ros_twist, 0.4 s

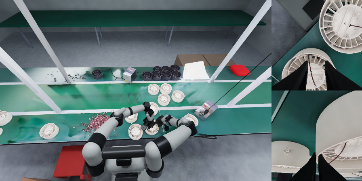R 385 -277 71, 38 32 -87, -68 74 -2, 3. L 300 -169 132, -20 17 -97, 67 74 0, 27. Camera -103 -40 1174, 63 -3 -78, -3 -100 1

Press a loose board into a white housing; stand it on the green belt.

right_twist: {linear: {x: 0.005, y: 0.003, z: 0.052}, angular: {x: 0.00, y: 0.00, z: 0.00}}
right_gripper: {position: 0.000}
left_twist: {linear: {x: -0.001, y: 0.133, z: 0.038}, angular: {x: 0.00, y: 0.03, z: 0.00}}
left_gripper: {position: 0.028}
